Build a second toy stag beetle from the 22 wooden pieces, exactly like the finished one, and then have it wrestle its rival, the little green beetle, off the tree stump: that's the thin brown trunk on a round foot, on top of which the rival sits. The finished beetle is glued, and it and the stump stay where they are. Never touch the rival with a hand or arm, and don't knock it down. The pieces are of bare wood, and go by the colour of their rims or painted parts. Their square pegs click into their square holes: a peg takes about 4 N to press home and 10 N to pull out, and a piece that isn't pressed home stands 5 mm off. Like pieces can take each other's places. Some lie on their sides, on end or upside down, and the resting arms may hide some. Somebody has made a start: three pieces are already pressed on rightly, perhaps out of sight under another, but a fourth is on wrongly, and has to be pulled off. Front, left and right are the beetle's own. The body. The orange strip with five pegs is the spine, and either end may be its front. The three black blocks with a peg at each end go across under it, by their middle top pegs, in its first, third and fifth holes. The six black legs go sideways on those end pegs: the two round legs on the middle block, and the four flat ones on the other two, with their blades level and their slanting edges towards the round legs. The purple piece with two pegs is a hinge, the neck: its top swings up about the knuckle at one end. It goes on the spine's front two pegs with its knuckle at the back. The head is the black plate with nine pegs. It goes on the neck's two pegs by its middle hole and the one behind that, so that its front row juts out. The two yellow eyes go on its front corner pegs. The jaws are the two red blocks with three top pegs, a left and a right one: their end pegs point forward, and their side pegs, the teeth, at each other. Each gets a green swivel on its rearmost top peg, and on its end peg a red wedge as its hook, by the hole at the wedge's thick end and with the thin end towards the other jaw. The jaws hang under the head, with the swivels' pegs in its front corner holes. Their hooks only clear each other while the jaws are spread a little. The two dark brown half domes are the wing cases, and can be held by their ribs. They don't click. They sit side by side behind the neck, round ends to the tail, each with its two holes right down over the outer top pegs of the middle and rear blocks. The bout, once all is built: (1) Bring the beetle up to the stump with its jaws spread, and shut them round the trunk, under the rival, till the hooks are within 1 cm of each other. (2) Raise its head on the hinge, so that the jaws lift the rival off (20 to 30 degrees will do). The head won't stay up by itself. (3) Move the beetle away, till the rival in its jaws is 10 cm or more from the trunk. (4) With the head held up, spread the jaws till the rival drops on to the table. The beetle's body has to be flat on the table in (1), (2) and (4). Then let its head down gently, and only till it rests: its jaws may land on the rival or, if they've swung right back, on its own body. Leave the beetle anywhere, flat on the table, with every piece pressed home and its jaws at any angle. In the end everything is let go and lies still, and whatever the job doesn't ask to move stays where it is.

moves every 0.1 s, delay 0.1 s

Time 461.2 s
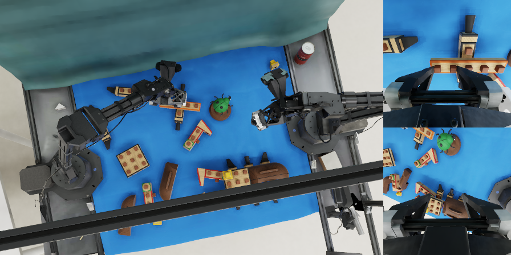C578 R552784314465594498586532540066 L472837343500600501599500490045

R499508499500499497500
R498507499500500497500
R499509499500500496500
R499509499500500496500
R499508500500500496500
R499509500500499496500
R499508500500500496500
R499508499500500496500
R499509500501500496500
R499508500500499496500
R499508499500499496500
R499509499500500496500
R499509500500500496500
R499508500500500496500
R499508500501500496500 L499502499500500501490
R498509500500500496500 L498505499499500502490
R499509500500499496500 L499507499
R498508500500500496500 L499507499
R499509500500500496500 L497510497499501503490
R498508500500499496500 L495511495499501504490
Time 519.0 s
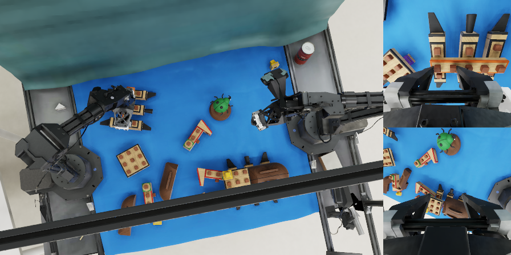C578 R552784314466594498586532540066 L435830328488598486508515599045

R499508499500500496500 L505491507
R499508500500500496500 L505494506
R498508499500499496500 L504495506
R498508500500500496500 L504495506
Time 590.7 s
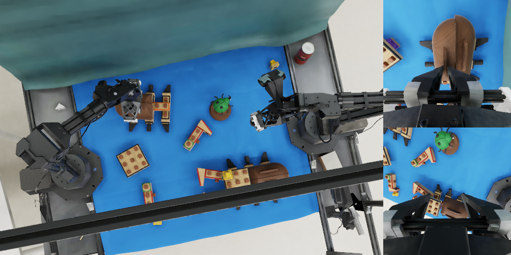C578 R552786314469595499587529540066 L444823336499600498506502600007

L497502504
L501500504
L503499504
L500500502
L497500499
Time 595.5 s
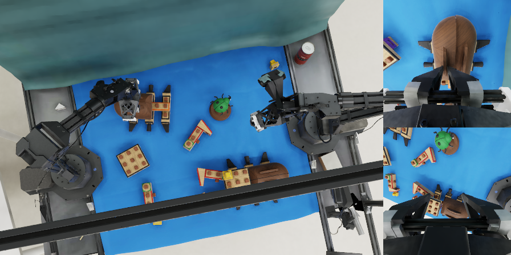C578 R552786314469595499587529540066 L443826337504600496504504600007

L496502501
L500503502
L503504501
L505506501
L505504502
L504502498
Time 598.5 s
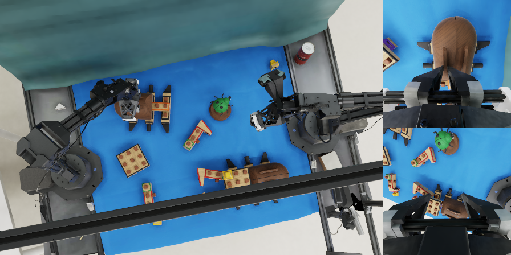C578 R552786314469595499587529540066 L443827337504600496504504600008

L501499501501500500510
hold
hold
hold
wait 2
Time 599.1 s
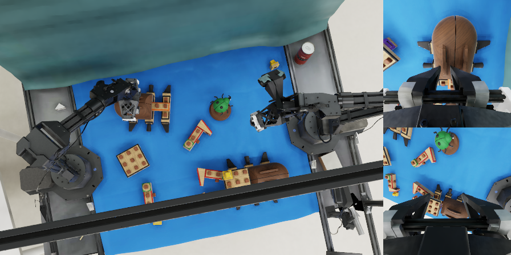C578 R552786314468595499587529540066 L443827337504600496505504600018

hold
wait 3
L499489500
L499478500
L500466498500504499500
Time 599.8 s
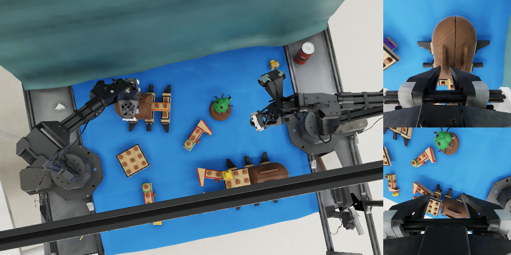C578 R552786314468595499587529540066 L443825337503600496504504600018

L500461495501508499500
L504470483502521499500
L508482471502533499500
L509492461502541499537
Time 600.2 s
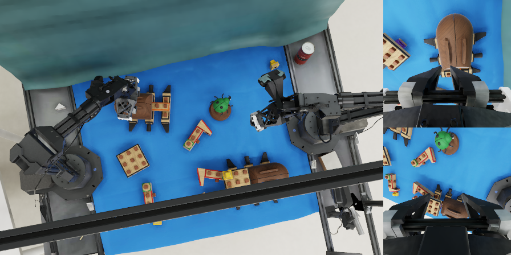C578 R552786314468595499587529540066 L444815333504600496520503598018

L506497458501544500537
L503500458501544500524
L500501459501544500506
L498502460501544500500
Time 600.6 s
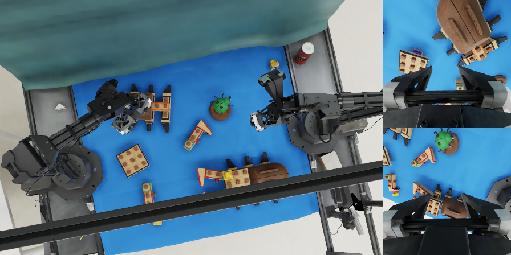C578 R552786314468595499587529540066 L447813319503600496568501573055

L496504460501544501500
L493506461501545501500
L493505463502545500500
L490507465501544500500
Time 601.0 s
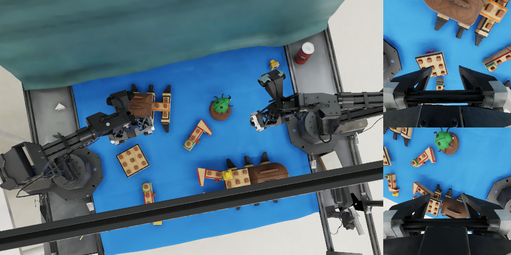C578 R552786314468595499587529540066 L445814305501600496597500525055

L489507465501544500500
L487509467501544500500
L487509468501545500500
L485510470501544500500
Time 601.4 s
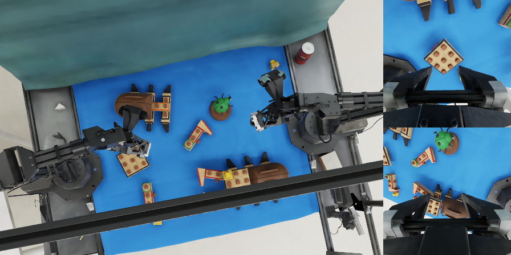C578 R552786314468595499587529540066 L442815293500600497595499470055

L484511472501542501500
L485511476501538501500
L485511480501535501500
L488517485501528501500
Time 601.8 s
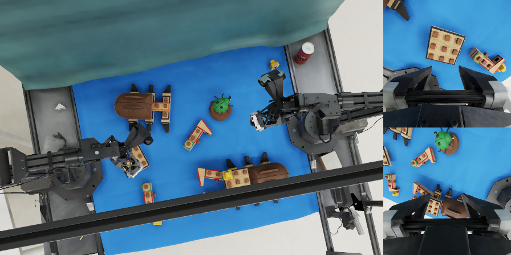C578 R552786314468595499587529540066 L437818284499600498569499427055

L490521489501521501500
L494525494501512501500
L496527497500506501500
L498520500
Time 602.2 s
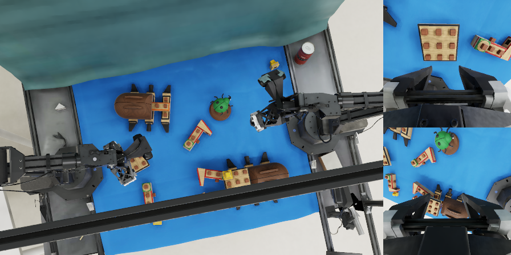C578 R552786314469595499587529540066 L434824280500600499550500414055

L497512500
L497507500
L497505500
L497504499
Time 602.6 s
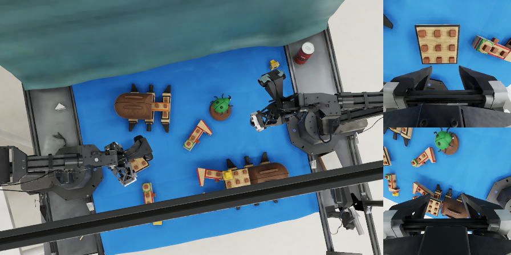C578 R552786314469595499587529540066 L434827280500600499549499413055

L498504500
L497505500
L497505500
L497504500
L497505500
L497505499
L497505500
L497505500
L498504500
L497504500
L498504500
L497504500
L498504500
L498504500
L498504500
L497504500
L498504500
L497505500
L497504500
L497504500
L496507500
L496510500500500503500
L496512501500500503500
L495513500500499504500
L497512501
L496512500
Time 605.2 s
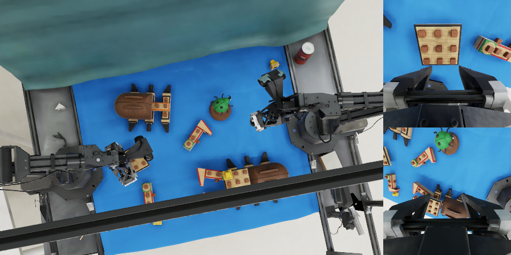C578 R552786314469595499587529540066 L434829281498600500550501413055

L497512500
L497513499
L498512499
L497512499
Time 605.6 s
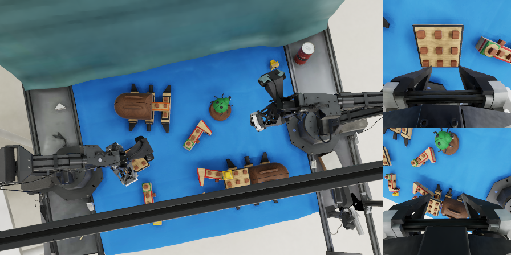C578 R552786314469595499587529540066 L434832281498600500550501414055

L496510500
L496507499
L496505499
L497504499
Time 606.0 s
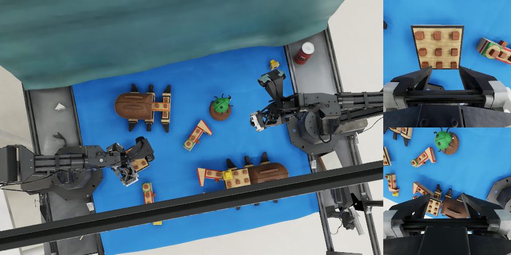C578 R552786314469595499587529540066 L434834281498600500550501414055

L497504499
L497504499
L496505499
L496505499
L497504500
L496505500
L496505499
L496505500
L496504499
L497504500
L497504500
L497504500
L496505500
L496505500
L496505500
L497504499
L497504499
L497504500
L497504500
L497503500
L497504500
L496506500499500501500
L496508500498500501500
L495511500
L496511500
L497511501
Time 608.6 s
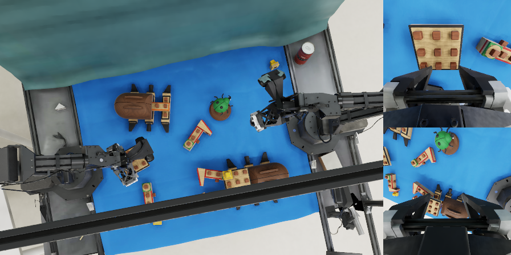C578 R552786314469595499587529540066 L434835280498600499550500413055

L497510501
L496509501
L497508501
L496508500
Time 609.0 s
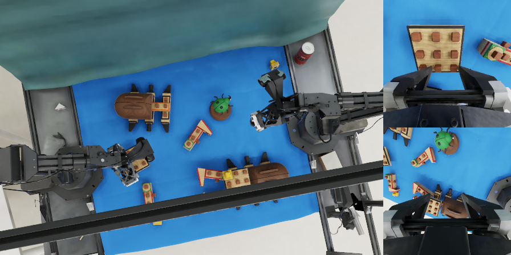C578 R552786314469595499587529540066 L434837280499600499550500414055

L496508501
L496508500
L496507500
L500500500500500500500
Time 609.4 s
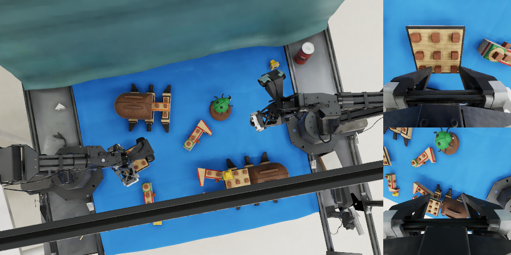C578 R552786314469595499587529540066 L434837280499600499550500414055

L500500500
L499500500
hold
L498501500
L498501500
L498502499
L497502499500500501460
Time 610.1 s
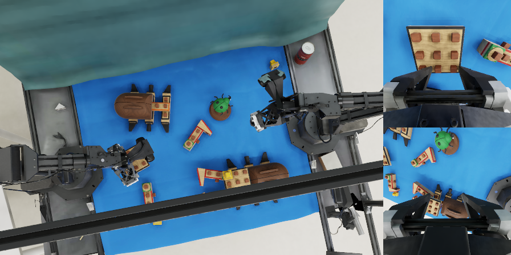C578 R552786314469595499587529540066 L434837280499600499550499414055

L499502500500500501460
L498502500500500501460
L498502500500500501460
L498502500500500501460
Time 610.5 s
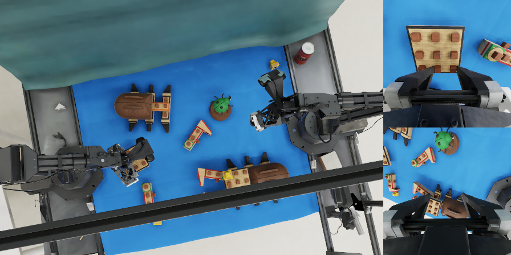C578 R552786314469595499587529540066 L434837280499600499550500414045

L497503500
L498502500
L498502500
L497503500
L498502500
L498502500
L498502500
L498502500
L498502500
L498502500
L497502500
L498502500
L498502500
L498502500
L498503500
hold
L498502500
L498502500
L498502500
L498503500
L497502500
L498502500
L499502499
hold
L498502500
L498492500
L499481500
L504468497500502501490
L509461496500505499490
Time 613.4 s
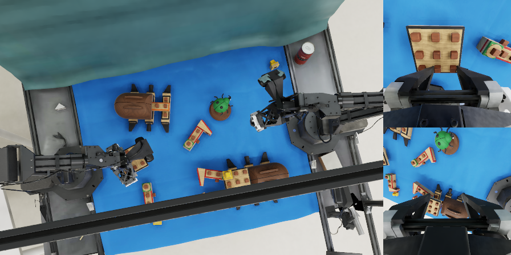C578 R552786314469595499587529540066 L433833280498600499550500413045

L523463484500513499490
L537467474500521500490
L542477466501525500490
L540484463501525500490
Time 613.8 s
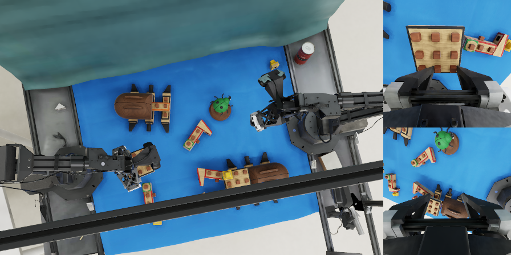C578 R552786314469595499587529540066 L442821275499600499535500406045

L528504474501517500490
L517521485500509500490
L508528496500503500490
L503528499
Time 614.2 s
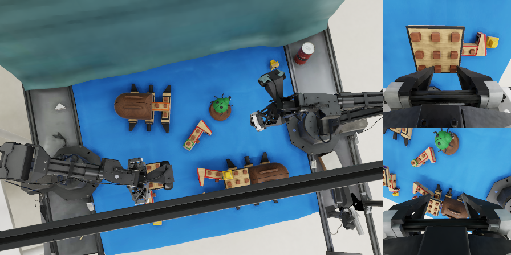C578 R552786314469595499587529540066 L451822266499600500518501402045

L500519500
L498511500
L498505500
L498504500
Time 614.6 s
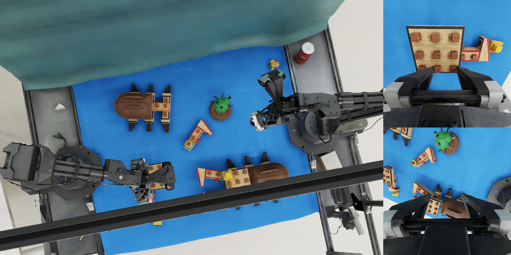C578 R552786314469595499587529540066 L452827266499600500518501402045

L499503501
L498504501
L498503500
L499503500
L498503500
L498503500
L498503500
L498504500
L499503500
L499502500
L498503501
L498503501
L498504500
L498504500
L498503500
hold
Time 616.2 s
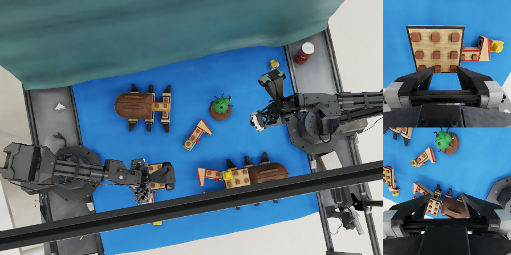C578 R552786314469595499587529540066 L452828266499600500517501402045

L498502500
L498502500
L499502500
L498502500
L498502500
L498503501
L498505501499498501490
L499505501
L499506502498498501490
L500506502499498501490
L499506504499497501490
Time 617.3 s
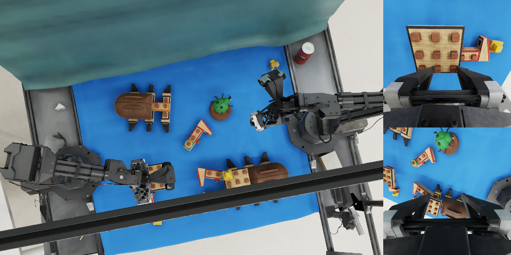C578 R552786314469595499587529540066 L451829266499600499518499402045

L499505503
L499503503
L499503503
L499502502
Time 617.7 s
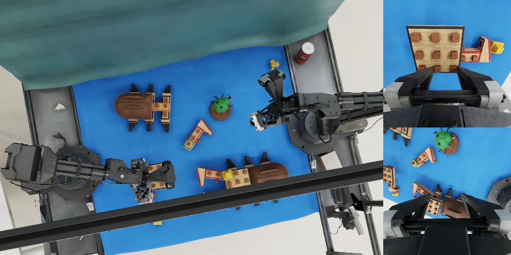C578 R552786314469595499587529540066 L451829266498600498520499402045

L500502502
L499502502
L498503502
L500501502
L499502502
L500502502
L499502502
L499502502
L500502502
L499502502
L499502502
L499502502
L500501502
L499502503
L500502502
L499502501
L499502501
L499501501
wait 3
L500501502
L499501503500499501490
L498501503
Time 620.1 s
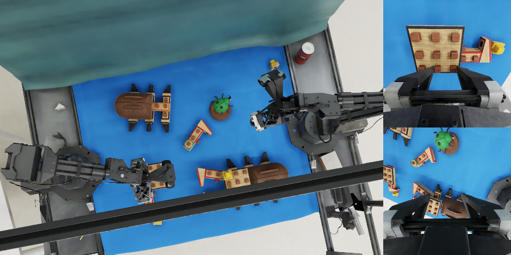C578 R552786314469595499587529540066 L451830267498600498521499402045

L498502503501498501490
L499502502
L499504501
L500505500
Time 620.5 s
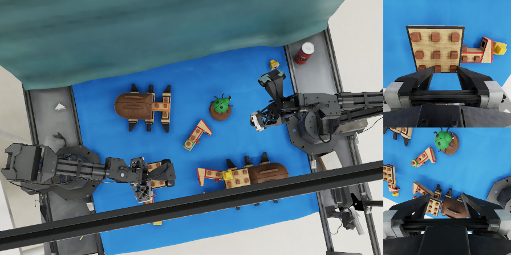C578 R552786314469595499587529540066 L451830267497600499522499402045

L500505500
L500500500
hold
hold
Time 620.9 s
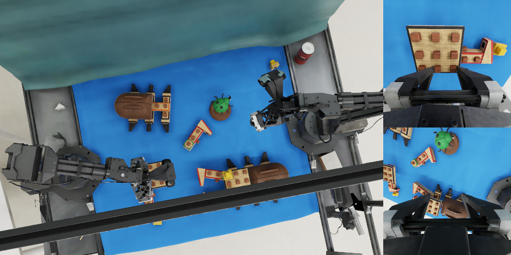C578 R552786314469595499587529540066 L451830267498600499522499402045

hold
L499503501
L499506500499500501490
L499506500
L500505499
L499504496
L500504495
L502503495
L501504498
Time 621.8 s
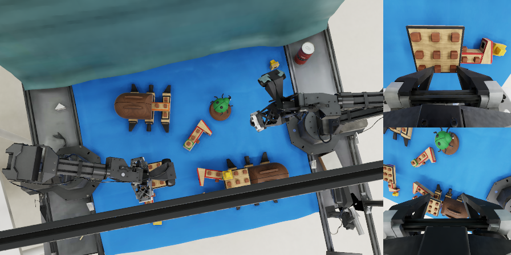C578 R552786314469595499587529540066 L451831267497600498523499403045

L502501503
L503499504
L503499504
L502499500
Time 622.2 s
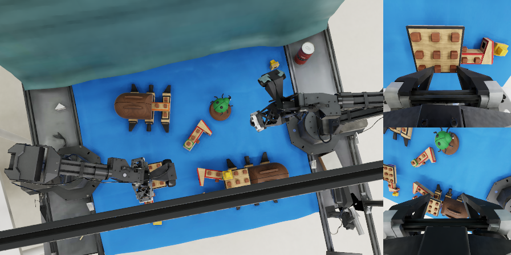C578 R552786314469595499587529540066 L451832267496600498522499403045

L502499495
L502498495
L503498496
L502499495
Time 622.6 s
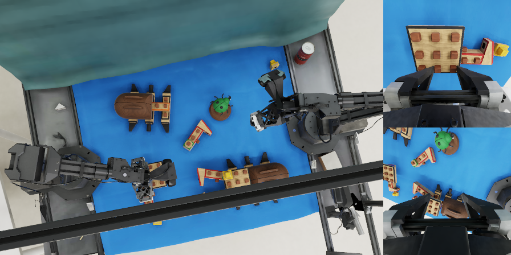C578 R552786314469595499587529540066 L451832267496600498523499403045

L501501496
L499503497
L497505499500501500490
L496505500
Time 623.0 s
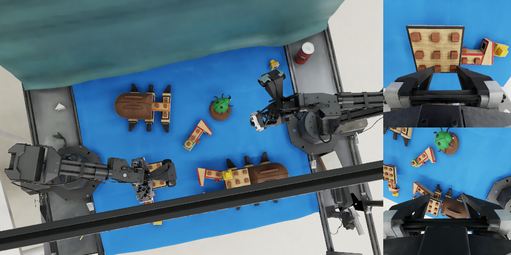C578 R552786314469595499587529540066 L451832267496600498523499403045

L496507500
L495508500500501502490
L494509499
L495509499
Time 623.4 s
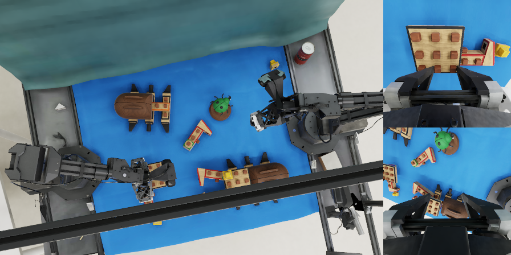C578 R552786314469595499587529540066 L451833267496600498523499403046

L500500500500500500490
L500500500
L498502500
L498502500
L498502500500497501490
L496501500500494501490
L496499500500490500490
L495499499499488500490
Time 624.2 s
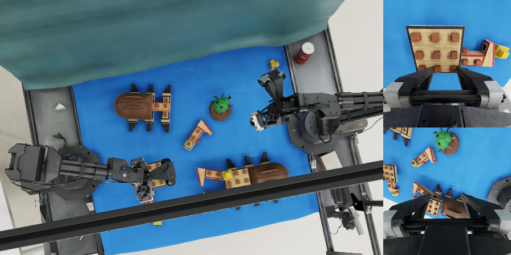C578 R552786314469595499587529540066 L451833267496600498528499404046

L495499499500486500490
L496501499500485500490
L496503498500484500490
L495504498499483500490
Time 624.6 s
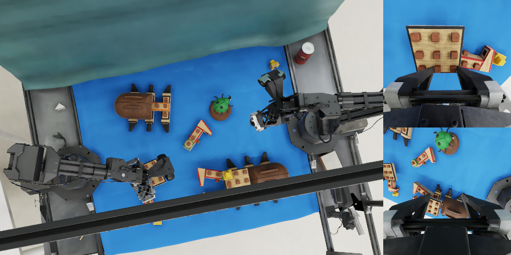C578 R552786314469595499587529540066 L450833267496600498545500410046

L496503498500484500490
L497501499500483500490
L498499498500485499490
L497499498500487500490
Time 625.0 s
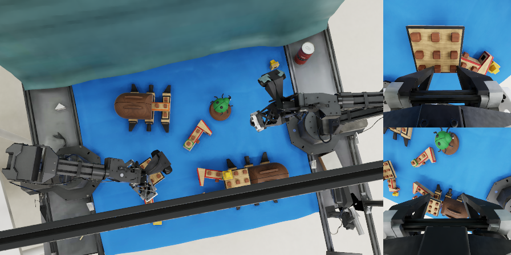C578 R552786314469595499587529540066 L449833266497600497563499422046

L497500499500490500490
L497500498500492500490
L497501499500495500490
L497501499
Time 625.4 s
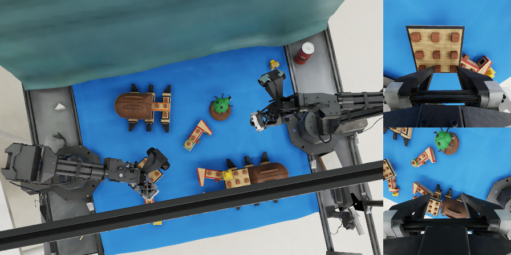C578 R552786314469595499587529540066 L449833266497600497572500431046

L497502499
L498502499
L500500500
L500500500
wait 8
L502493500500500499490
L504487500500500497490
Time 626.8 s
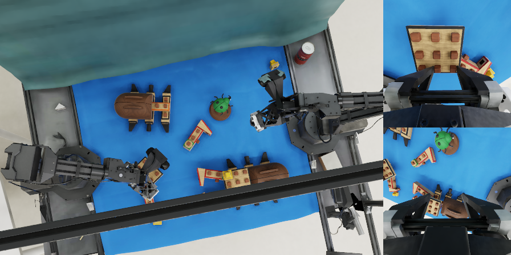C578 R552786314469595499587529540066 L449833266497600497573500432046

L502485501
L502483501
L502483501
L501484501
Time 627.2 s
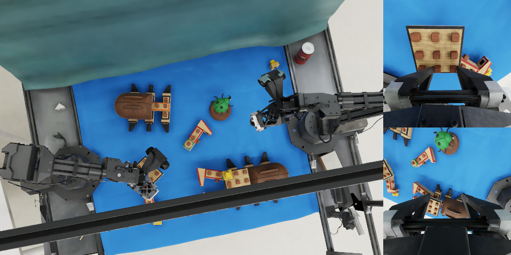C578 R552786314469595499587529540066 L449829266498600497573499431046

L502489501
L501493501
L501495502
L502495501
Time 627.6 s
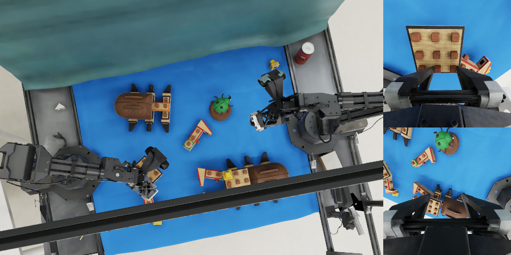C578 R552786314469595499587529540066 L449827266498600497573499431045

L502496501
L502496501
L502496501
L502497502
L502497501
L502496501
L502496502
L502497502
L502497501
L502496501
L502497501
L502497501
L502496501
L502497502
L502496501
L501497501
L502496501
L502497501
L502497501
L502497501
L502497501
R491502500503491499489 L502496501
R481503500506482497489 L502496501
